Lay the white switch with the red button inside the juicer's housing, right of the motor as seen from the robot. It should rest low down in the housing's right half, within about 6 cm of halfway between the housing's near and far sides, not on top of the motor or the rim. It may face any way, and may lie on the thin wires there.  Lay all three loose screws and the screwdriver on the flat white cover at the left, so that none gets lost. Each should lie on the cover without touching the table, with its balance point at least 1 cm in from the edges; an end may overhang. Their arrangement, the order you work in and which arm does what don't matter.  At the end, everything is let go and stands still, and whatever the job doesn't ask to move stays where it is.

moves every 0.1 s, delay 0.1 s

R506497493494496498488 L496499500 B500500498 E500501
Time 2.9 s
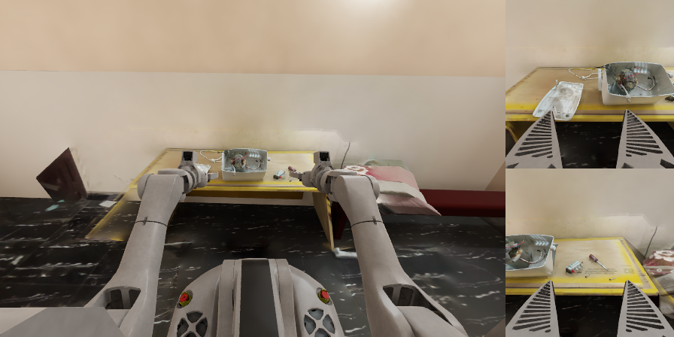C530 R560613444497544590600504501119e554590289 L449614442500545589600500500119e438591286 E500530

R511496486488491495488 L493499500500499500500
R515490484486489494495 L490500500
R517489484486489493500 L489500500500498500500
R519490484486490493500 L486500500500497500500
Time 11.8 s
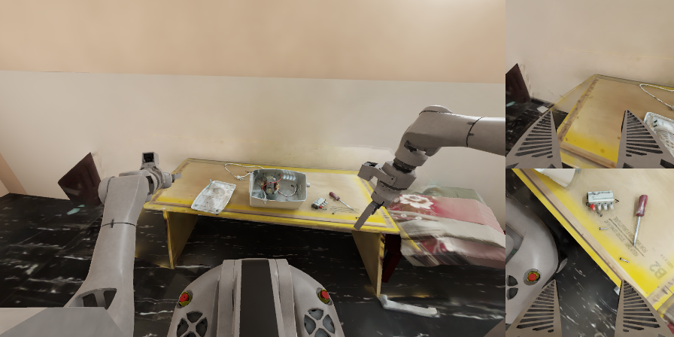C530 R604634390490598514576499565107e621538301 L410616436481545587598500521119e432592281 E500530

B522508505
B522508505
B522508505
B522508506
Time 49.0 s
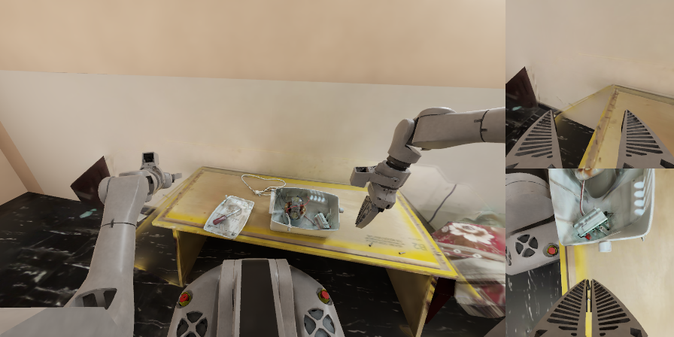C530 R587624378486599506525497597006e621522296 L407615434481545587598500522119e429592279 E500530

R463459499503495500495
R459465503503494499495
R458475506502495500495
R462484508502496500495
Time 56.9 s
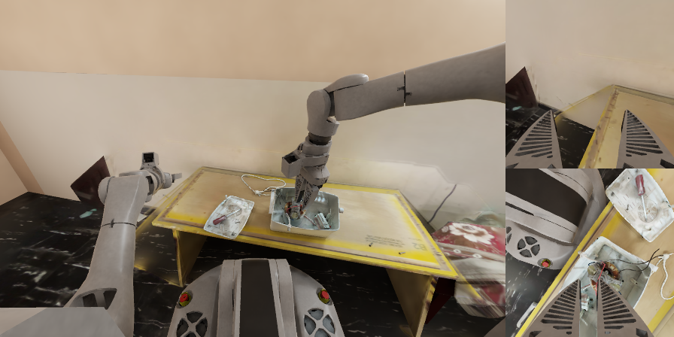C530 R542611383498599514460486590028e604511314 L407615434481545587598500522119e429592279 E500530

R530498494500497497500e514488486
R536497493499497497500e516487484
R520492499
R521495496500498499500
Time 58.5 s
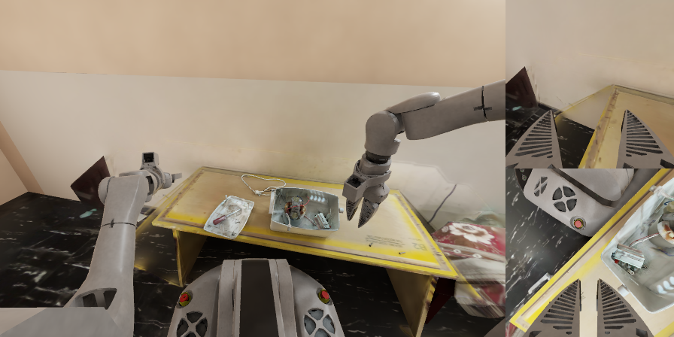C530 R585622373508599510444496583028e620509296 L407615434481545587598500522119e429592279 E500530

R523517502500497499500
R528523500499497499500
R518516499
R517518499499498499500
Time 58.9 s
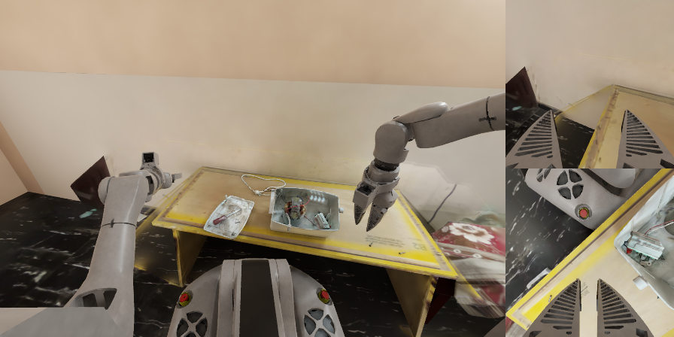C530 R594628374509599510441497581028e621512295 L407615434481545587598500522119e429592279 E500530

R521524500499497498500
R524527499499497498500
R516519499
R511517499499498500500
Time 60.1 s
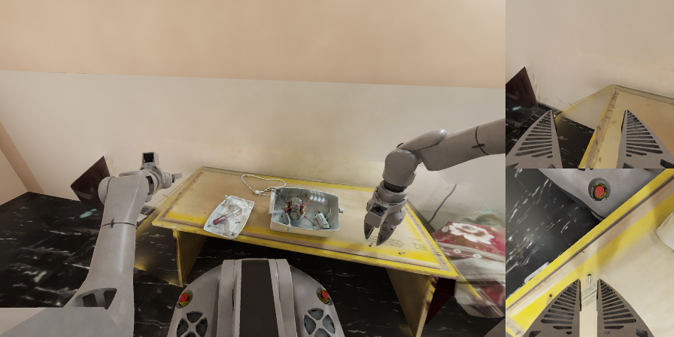C530 R607646375510599509436499577028e621519297 L407615434481545587598500522119e429592279 E500530

R499505502
R499505502
R499503503
R498501503
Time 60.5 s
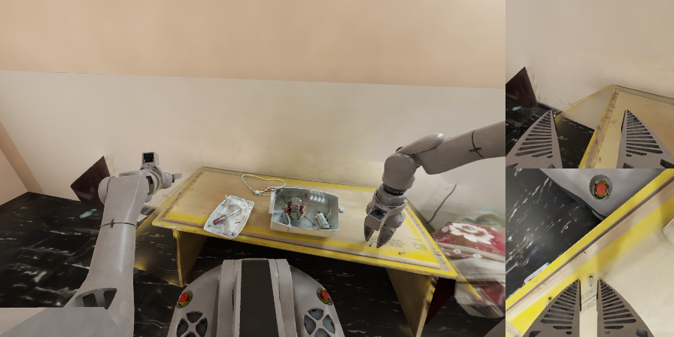C530 R608648375511599509436500577028e620520298 L407615434481545587598500522119e429592279 E500530

R498499503
R498498503
R498498503
R498498503
R499499502
hold
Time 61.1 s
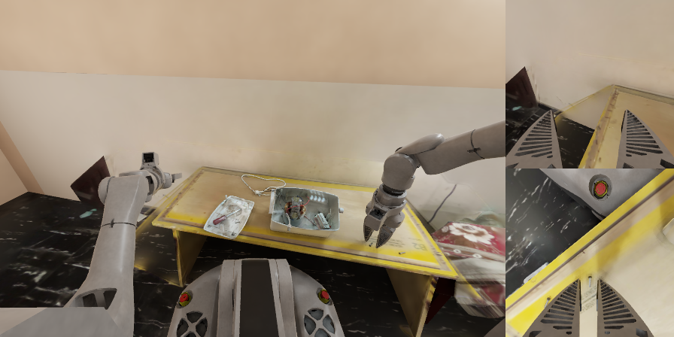C530 R607648375510599509436499577028e620520298 L407615434481545587598500522119e429592279 E500530

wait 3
R500502501
R500505501
R500506500
R500505499
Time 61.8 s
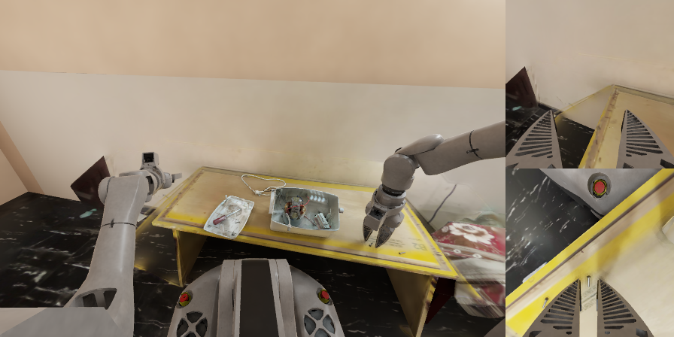C530 R607649376510599510436499577028e620521299 L407615434481545587598500522119e429592279 E500530

R500504500
R500503500
hold
hold
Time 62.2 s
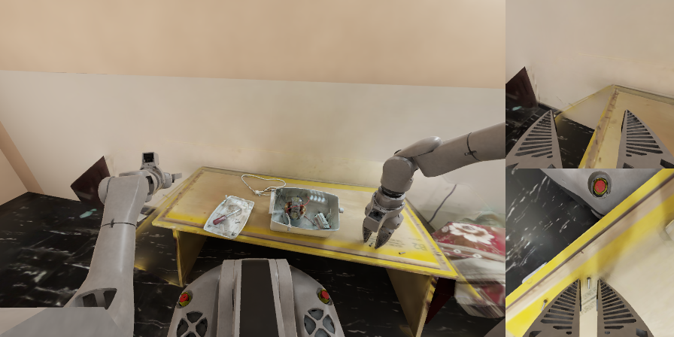C530 R608650376510599510436499577028e619521299 L407615434481545587598500522119e429592279 E500530

hold
hold
R500501500500499500471
R500501500500499500471
R500500499500500499489
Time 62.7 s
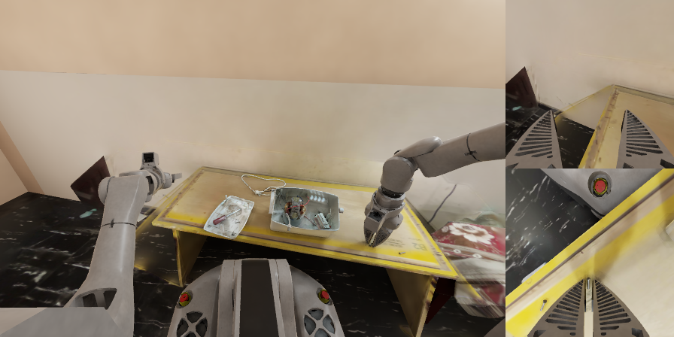C530 R607650376510599510435499576005e619521299 L407615434481545587598500522119e429592279 E500530

R501500500500500499495
R501500500500500500495
R501500499500500500495
hold
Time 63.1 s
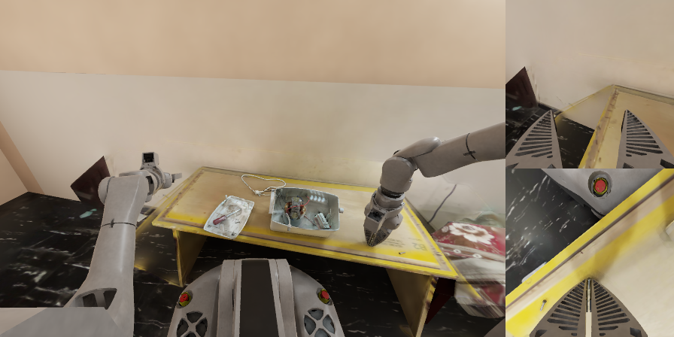C530 R607650376510599510435499576005e619521299 L407615434481545587598500522119e429592279 E500530

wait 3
R500492500
R499484500
R491471501
R482462501
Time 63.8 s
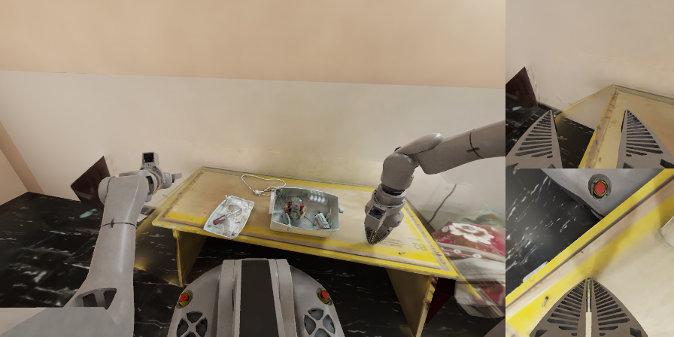C530 R606645376511599510435500576005e620518298 L407615434481545587598500522119e429592279 E500530

R470456503
R463454504502500502495
R456454506503500503495e499484499
R454455507502500502495
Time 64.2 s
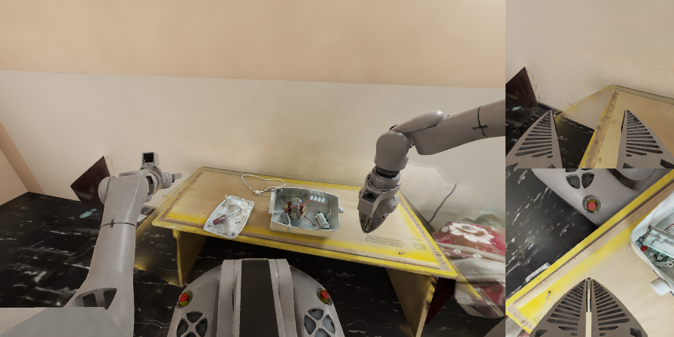C530 R591626376509599511435498576005e619511298 L407615434481545587598500522119e429592279 E500530

R453460506502500502495
R451463508
R456473508502500502495
R462481509
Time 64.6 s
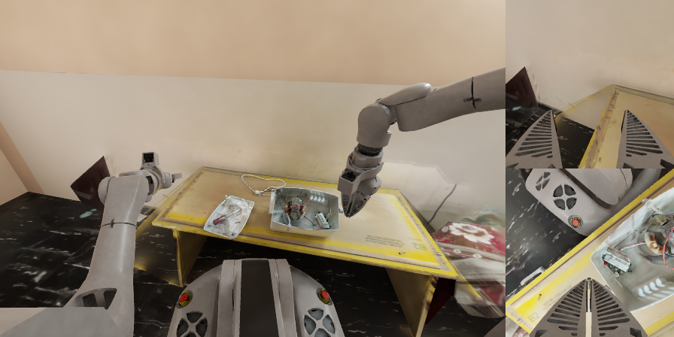C530 R574614379507599514435494576005e616505301 L407615434481545587598500522119e429592279 E500530

R464485508501500501495
R476491505
R477497505500500501495e486490512
R469498508e481490516
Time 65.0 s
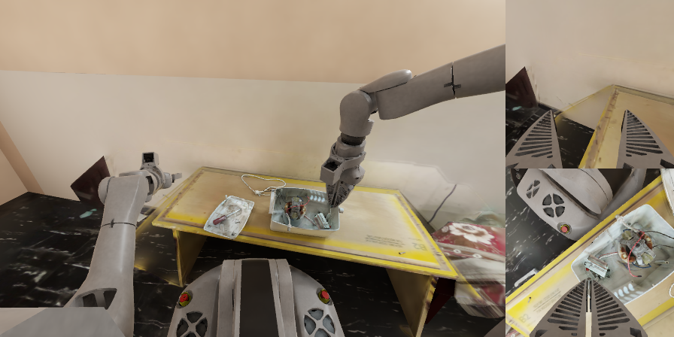C530 R564611381506599515435492576005e611502306 L407615434481545587598500522119e429592279 E500530

R465496513502500501495
R474498509
R475501507
R468500510501500502495
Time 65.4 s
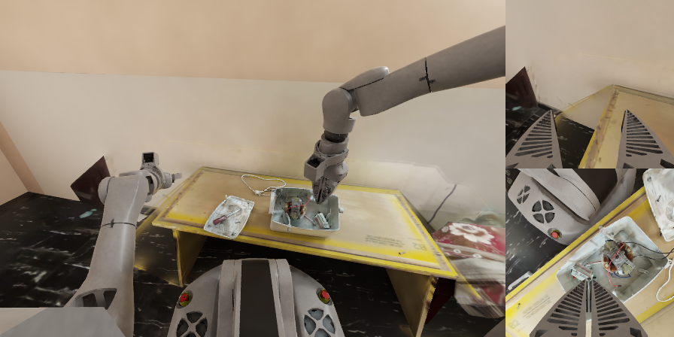C530 R553609385505598517435490576005e604501311 L407615434481545587598500522119e429592279 E500530

R463500510
R474501506
R474503506500500502495
R467503507501500502495
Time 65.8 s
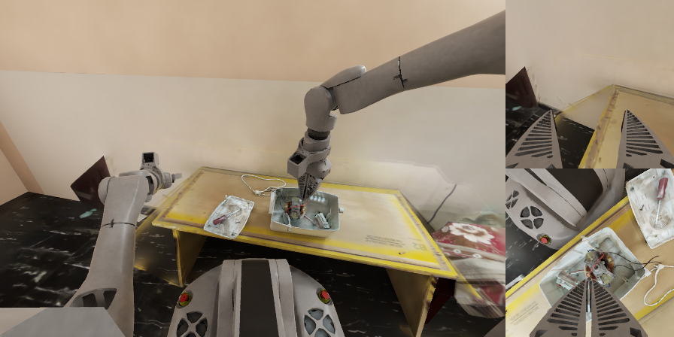C530 R542609389503598519435488575005e597501316 L407615434481545587598500522119e429592279 E500530

R462503508501500502495e476501514
R473503504
R473504506501500502495
R467506508
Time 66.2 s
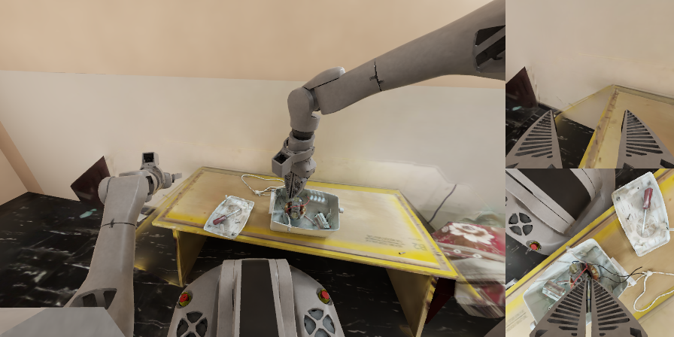C530 R529610393501598521436485575005e589503321 L407615434481545587598500522119e429592279 E500530

R462509507501500502495
R473508503
R474511503501500502495
R469514507
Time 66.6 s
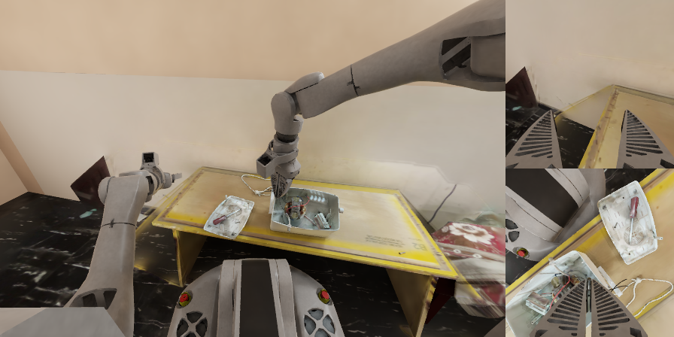C530 R520612395500597523436482574005e582506324 L407615434481545587598500522119e429592279 E500530

R464517507501500502495
R474513503
R475515502500500502495
R471518506501500503495
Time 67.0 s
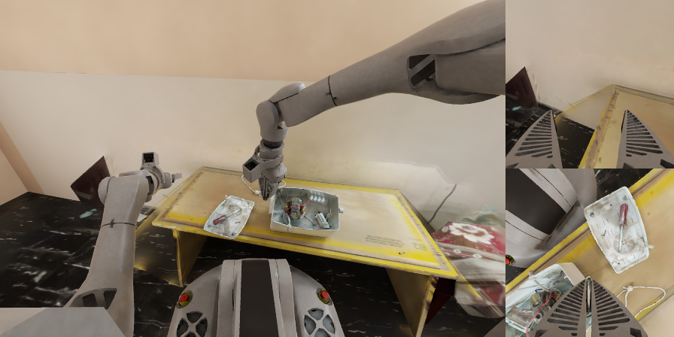C530 R508618399498597526436479574005e573512327 L407615434481545587598500522119e429592279 E500530

R466522506
R477516503500500502495
R477518502501500502495
R473521506502500502495
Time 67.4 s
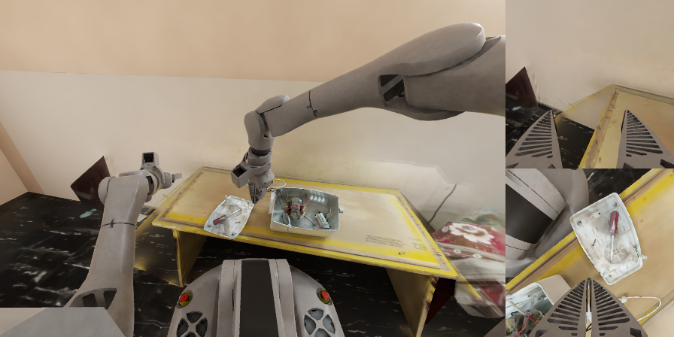C530 R500624401496596527437476574005e567517328 L407615434481545587598500522119e429592279 E500530

R469525506502499502495
R478518503e485523500
R483519501500500502495e488523499
R486522501
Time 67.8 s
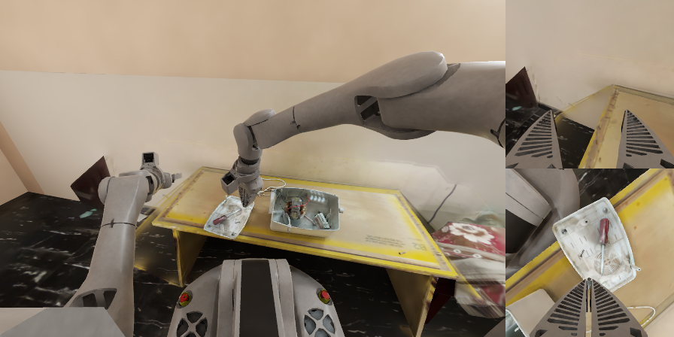C530 R492631403494595529437473573005e561525328 L407615434481545587598500522119e429592279 E500530

R485522501501500502495
R485517501
R491511500
R494510499
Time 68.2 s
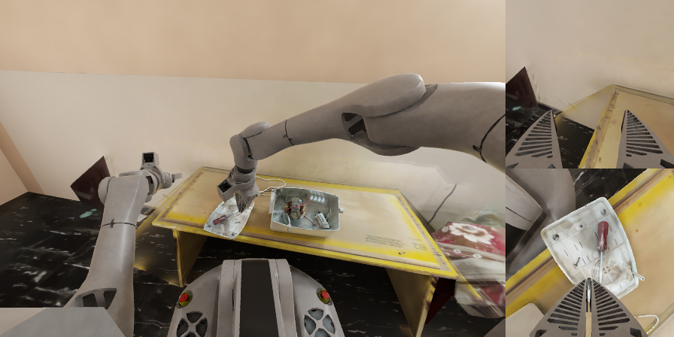C530 R488638404493595531437472573005e557531327 L407615434481545587598500522119e429592279 E500530

R495510499
R496510499
R497509498
R497508498
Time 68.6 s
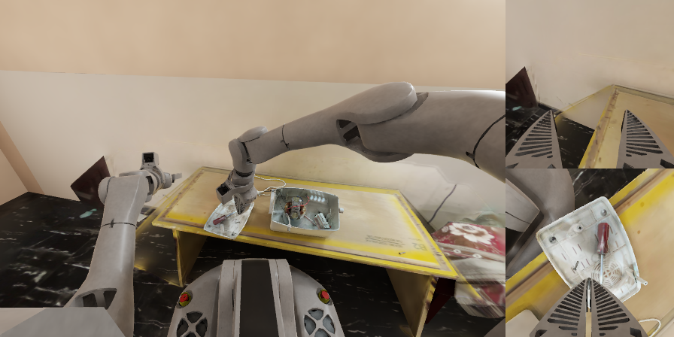C530 R487641405492595531438471573005e556533327 L407615434481545587598500522119e429592279 E500530

R498508499
R499509499
R499508498
R499505498
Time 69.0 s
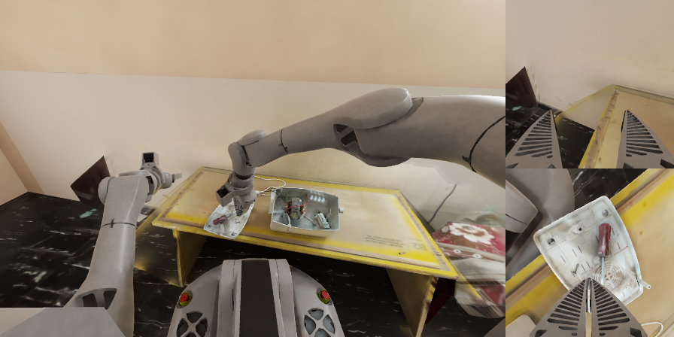C530 R486643405492595531438471573005e555535327 L407615434481545587598500522119e429592279 E500530

R500503499
R500502499
R500502499
hold
hold
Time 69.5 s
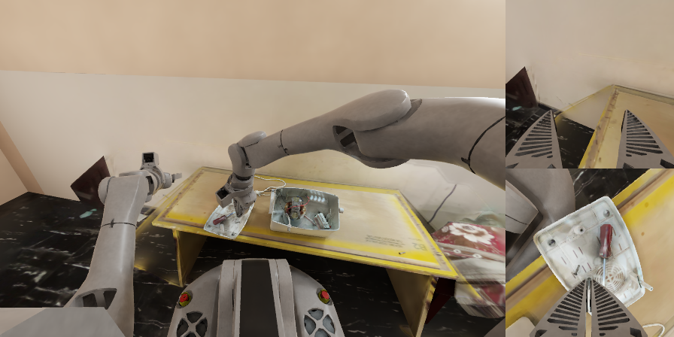C530 R486643404492595530437471573005e555535326 L407615434481545587598500522119e429592279 E500530

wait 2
R500500500500500500525
R500499500500500500525
R501493497500500500520
R502486495
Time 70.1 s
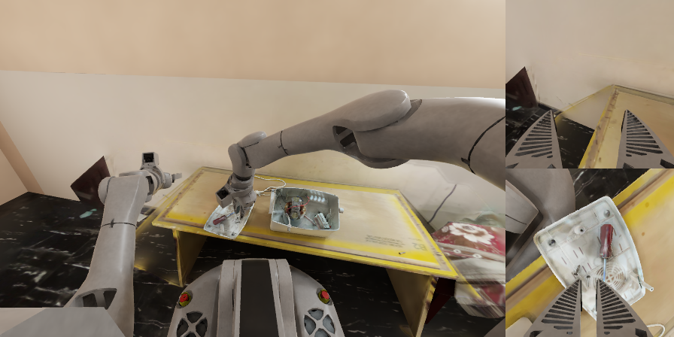C530 R486643403492595530437472572028e556534327 L407615434481545587598500522119e429592279 E500530

R511472493499502500500
R519463490497503501500
R529456488496504501500
R536454487496505501500
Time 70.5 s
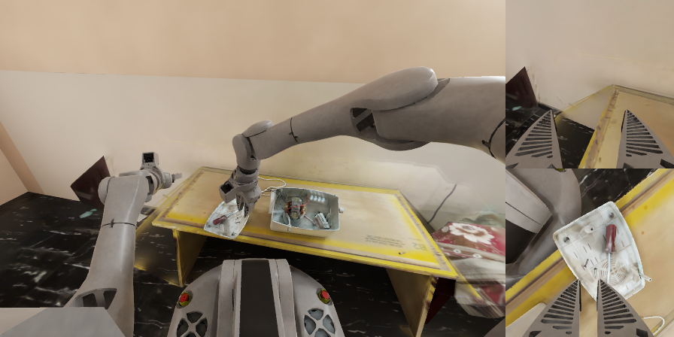C530 R494633399493596527438475575029e565525328 L407615434481545587598500522119e429592279 E500530

R541455487496505500500
R543457487496505500500
R539466489497505501500e537480490
R536474491498504501500e533486489
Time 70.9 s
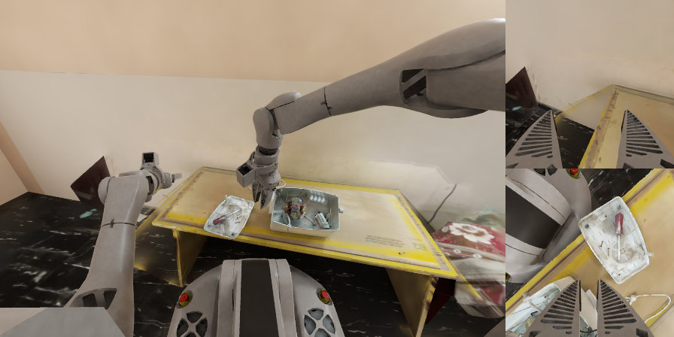C530 R510618393495598521443480579029e578514326 L407615434481545587598500522119e429592279 E500530

R532477492498503501500
R521483496
R522487495498502500500
R529488491497503500500
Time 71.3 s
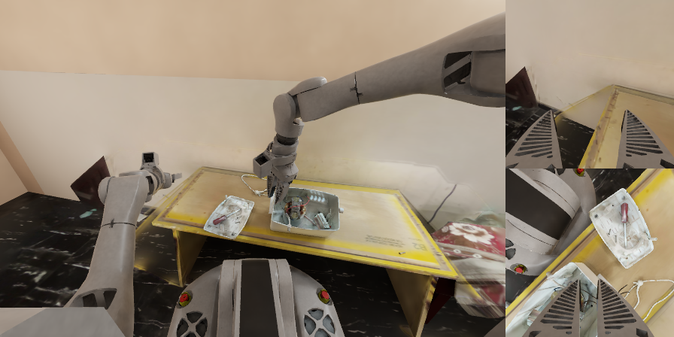C530 R520613391495598519445481582029e588510322 L407615434481545587598500522119e429592279 E500530

R535486491498503500500
R522489494
R522493494498502500500
R530496493497503500500
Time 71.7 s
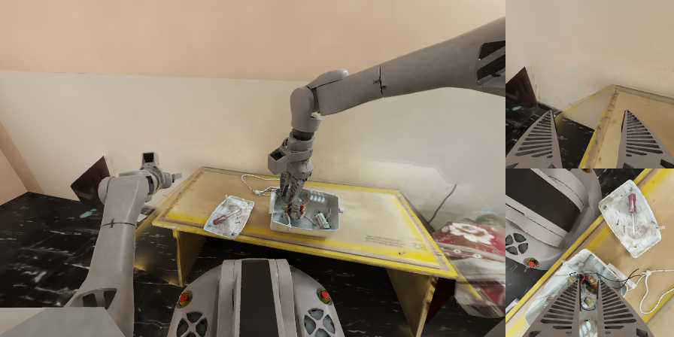C530 R531610388496599516448484584029e596507318 L407615434481545587598500522119e429592279 E500530

R537496493498503500500
R524495496
R524496495499502500500
R530499493498502500500e515494487
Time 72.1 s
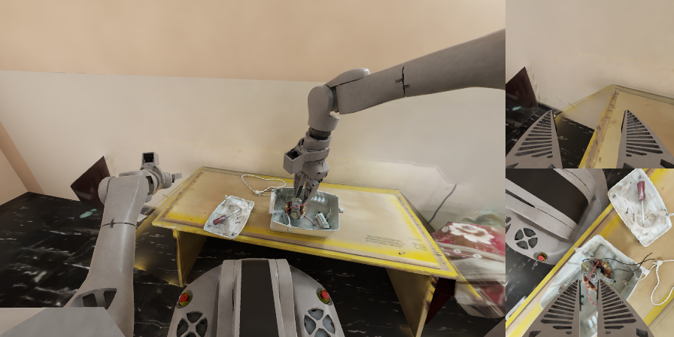C530 R542609386496599514450486586029e602507314 L407615434481545587598500522119e429592279 E500530

R536500492498503500500e517494485
R520496497
R520497496499502501500
R529500493498502500500
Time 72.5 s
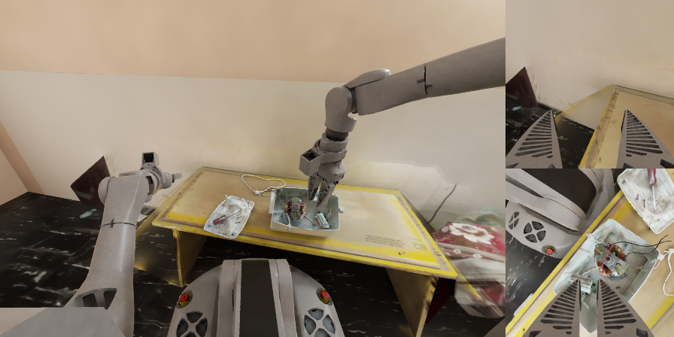C530 R555611384497599511453489588029e609506309 L407615434481545587598500522119e429592279 E500530

R537501492498503500500
R523498496
R523498495499502500500
R530500493499502500500e510495487
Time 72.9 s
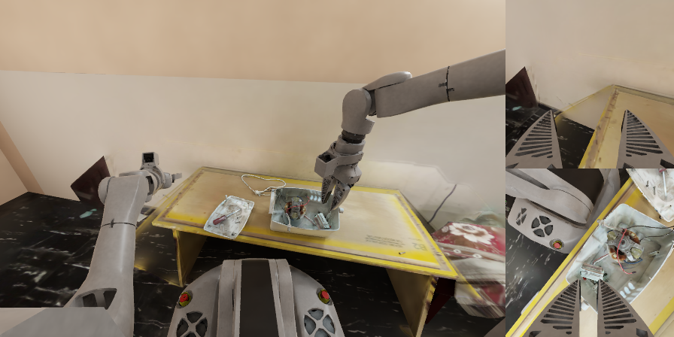C530 R565612382498600509455491589029e613507305 L407615434481545587598500522119e429592279 E500530

R537501492498503500500e512495484
R520495499
R520499496499503501500
R529504492499503500500
